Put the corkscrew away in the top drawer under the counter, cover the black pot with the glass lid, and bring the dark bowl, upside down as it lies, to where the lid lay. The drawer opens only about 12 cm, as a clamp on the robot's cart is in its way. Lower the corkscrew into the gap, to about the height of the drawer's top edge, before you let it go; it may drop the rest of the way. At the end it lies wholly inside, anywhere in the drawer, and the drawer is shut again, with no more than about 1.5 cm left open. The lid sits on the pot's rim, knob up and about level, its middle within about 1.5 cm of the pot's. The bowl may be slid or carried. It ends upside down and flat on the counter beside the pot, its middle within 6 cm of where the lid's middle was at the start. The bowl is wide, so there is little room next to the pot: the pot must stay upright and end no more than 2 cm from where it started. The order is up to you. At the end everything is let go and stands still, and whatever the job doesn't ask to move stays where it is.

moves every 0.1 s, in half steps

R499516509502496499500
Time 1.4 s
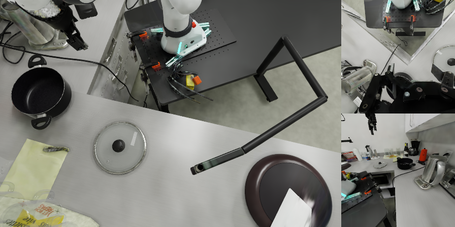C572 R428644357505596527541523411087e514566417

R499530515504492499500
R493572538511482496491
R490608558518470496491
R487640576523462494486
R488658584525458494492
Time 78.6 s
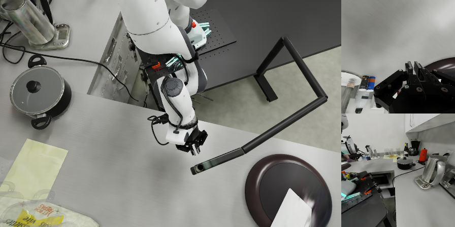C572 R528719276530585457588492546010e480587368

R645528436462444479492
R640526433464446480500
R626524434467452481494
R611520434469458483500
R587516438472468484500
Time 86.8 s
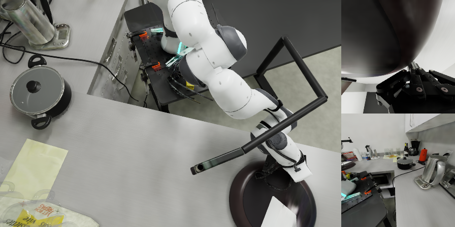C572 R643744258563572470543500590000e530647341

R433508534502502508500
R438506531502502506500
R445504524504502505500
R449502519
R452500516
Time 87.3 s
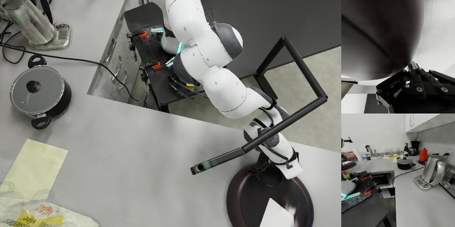C572 R637745261562573471543499591000e526643340

R456498514
R459498516
R463498516
R469498514
R475498513
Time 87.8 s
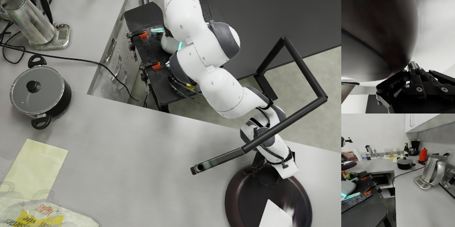C572 R633745261562573472543498590000e523641339

R478498511
R480498511
R480498511
R482498510
R484498509
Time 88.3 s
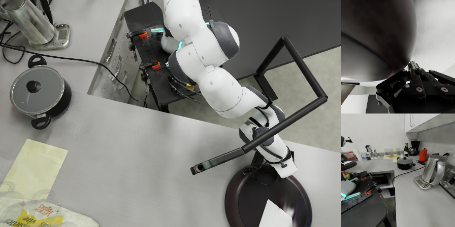C572 R632745262562573472543498590000e523641339

R485498507
R487498506
R487498506
R487498506
R489498506
R489498506
R489498506
R489498506
R489498506
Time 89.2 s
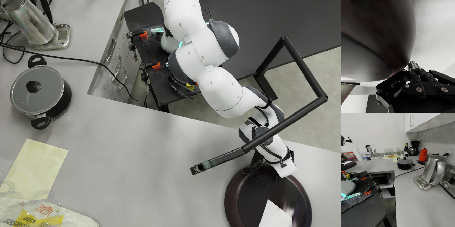C572 R632745262562573472543499590000e522640339

R491498505
R493500504
R496500501
hold
hold
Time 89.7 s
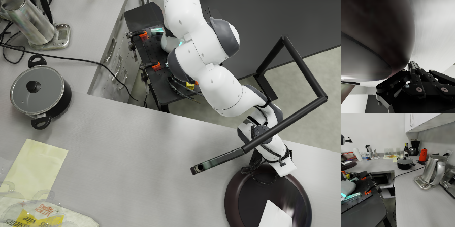C572 R630745263561574471542500591000e522638339

hold
hold
hold
hold
hold
hold
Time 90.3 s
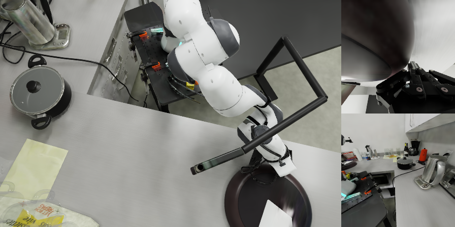C572 R630745263561574471543499590000e523638339

hold
R531498486498502501500
R556494471
R556494471
R565498455499514498500
R567506440499526496500
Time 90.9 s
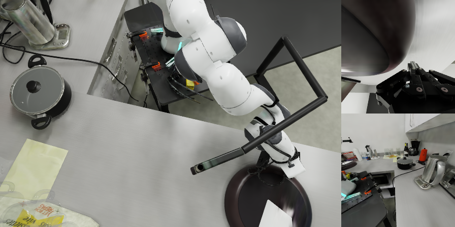C572 R637742259560573468546500589000e529639341

R555516442499526498500
R557518431499534496500
R554520421498540494500
R542522404496534495500
R537526400497524497500
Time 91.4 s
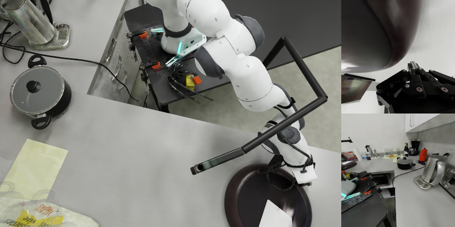C572 R646739248553572456564500577000e544645347

R522532413499512496500
R503538425499508498500
R489542447
R485542467
R477540482
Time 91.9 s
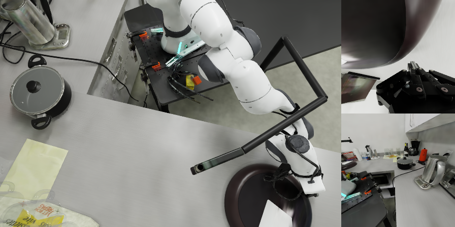C572 R649739238552571453567500574000e548660351

R470536493
R451534499
R435532502
R439534505
R437530512505496503500
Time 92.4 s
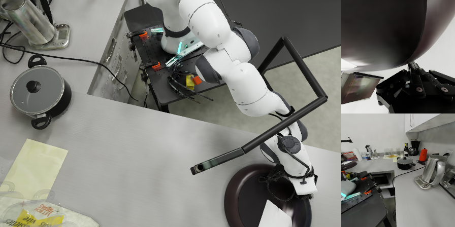C572 R643740236552569450569500572000e545659349

R443524519506494504500
R446526522506494504500
R447528524506494504500
R451530524506494504500
R459530524506492504500
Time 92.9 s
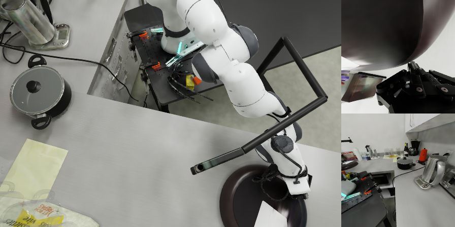C572 R638740236552569450569500572000e542652346

R464532524506492506500
R464532524506492506500
R461532523506494504500
R461532523506494504500
R465534522506494504500
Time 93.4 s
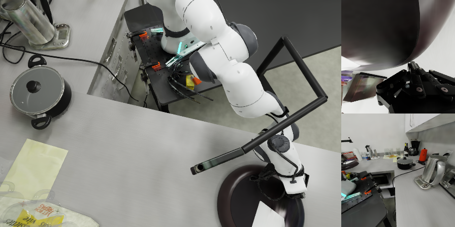C572 R635739236552569450569500572000e540649345

R471534522506494504500
R475534521506492504500
R479534519506492504500
R479534519504492505500
R480532517504494505500
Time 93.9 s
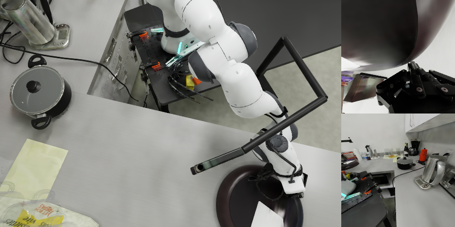C572 R634740237552569450569500572000e539648345

R480532517504494505500
R480532517504494505500
R480532517504494505500
R480532517504494505500
R480532517504494505500
R480532515504494505500
R482530514506496504500
R484524509505496503500
R490518508
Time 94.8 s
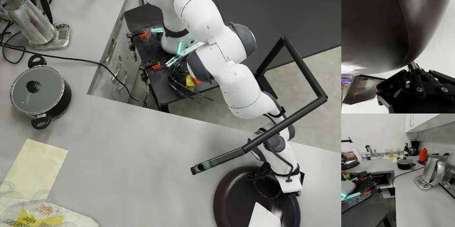C572 R632742238552570451568500573000e538648344

R492514507
R493512504
R495512504
R495512504
R495512504
R495512504
R495512504
R495512504
R495512504
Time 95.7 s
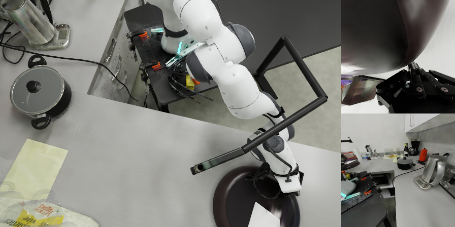C572 R632742239553570452567500574000e537648344

R495512504
R496510501
R498508501
R498506501
R498506501
R498506501
R498506501
R497506499
R497506499
R499504498
R499504498
R499504498
R499504498
R499504498
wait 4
R512500479497504499500
R522498465497508499500
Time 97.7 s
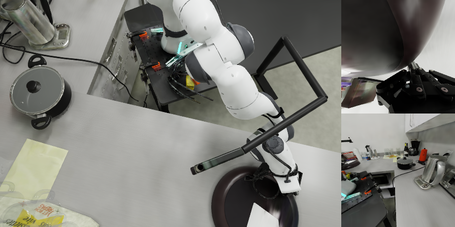C572 R631744239552572454567499574000e537649344

R525498460497508497500
R525496454495508497500
R522494453494508496500
R518492452494508496500
R517490455496506495500
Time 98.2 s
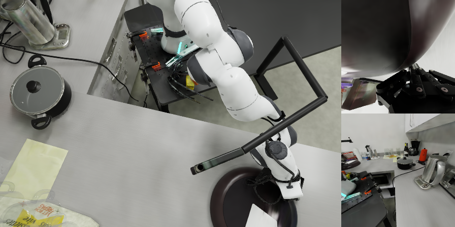C572 R632745234551572453568500573000e538655345

R516486459496506493500
R517484467496504493500
R517484469494504494500
R515486470494504496500
R516484472494504496500
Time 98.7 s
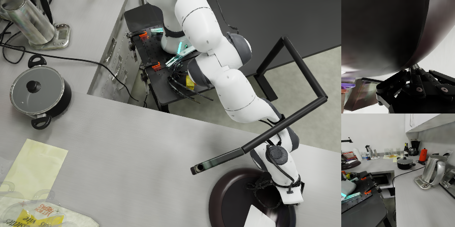C572 R632745229550572452569500572000e540662347

R517484475494502496500
R517484482496502493500
R517484488496502493500
R516484492496504493500
R517486494496502495500
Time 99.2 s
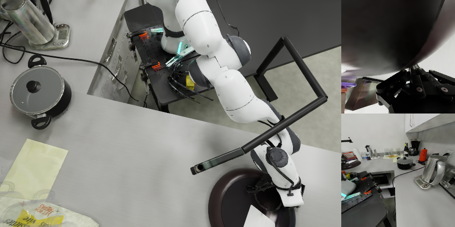C572 R632745227550572452569500572000e541666348

R517486494496502495500
R518486496496502495500
R518486496496502495500
R518486496498502494500
R518486496498502494500
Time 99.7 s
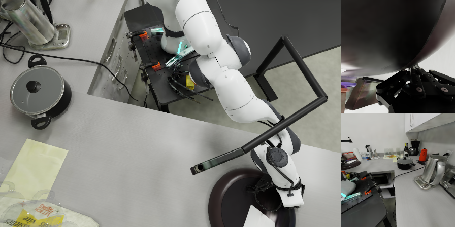C572 R632745227550572452569501572000e541667349

R518486496498502494500
R518486498496502495500
R518486498496502495500
R518486498496502495500
R517470501496498493500
R515454501495494491500
R502422508493486485500
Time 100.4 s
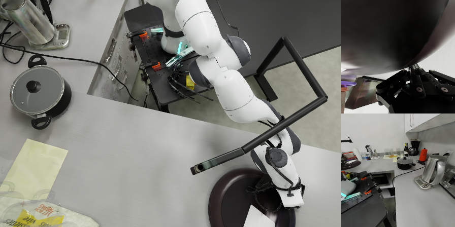C572 R632744227552571452568500573000e539665348

R490392516492480482500
R445396533501494477500
R404410553509508476500
R372446580521522474500
R366496626534524476500
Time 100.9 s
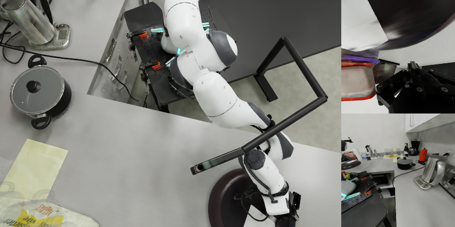C572 R613722216558558443573493568000e522648339

R385544668548530474514
R402566690558534471505
R417562683560542470509
R414532648555550469500
R401494597549558471512
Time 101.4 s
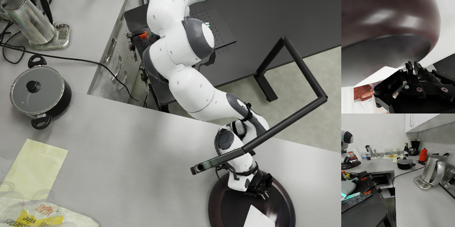C572 R593734238556564447583461541012e503633338

R397472565548562474507
R396466549546564474513
R400466543546566474508
R402470542546566474513
R404474542546566474508
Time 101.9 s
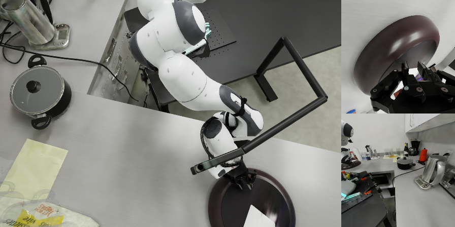C572 R575733245548571448581442495032e496622341

R410480540545566477515
R417486536546564479510
R440498528544558488522
R458510520544554494515
R481518506540548501527
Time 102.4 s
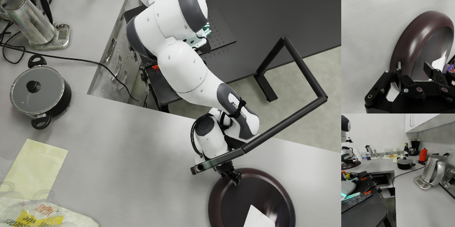C572 R561739252539581457566443452058e498614344

R502518493535544505517
R518510479528538508524
R523504474521532506517
R520496472514526504510
R513492475509522501500
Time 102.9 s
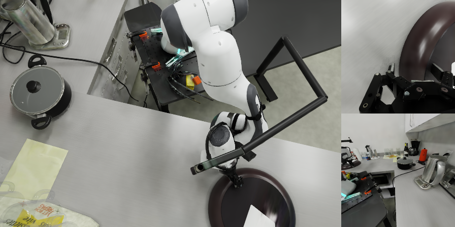C572 R563746253528590467559457432086e520610347

R505486477504516501500
R503482478502512499500
R505482482499510498500
R507482483499510498500
R510482486499508496500
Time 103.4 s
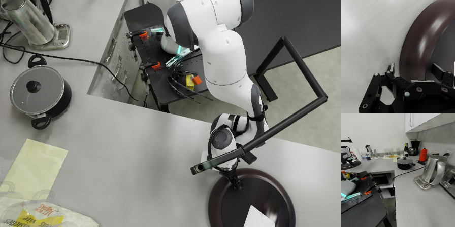C572 R562746252526591468557459429087e523610348

R510482486499508496500
R510482486497508497500
R510482486497508497500
R510482486497508497500
R510482486497508497500
R510482486497508497500
R511484488497506499500
R510486491
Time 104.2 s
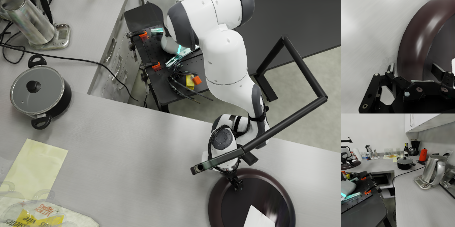C572 R563745250526591467555458428087e523610348

R507490496
R501494497
R499494498
R497494499
R497494499
R499494498
R499494498
R499494498
R500494500
R500496500
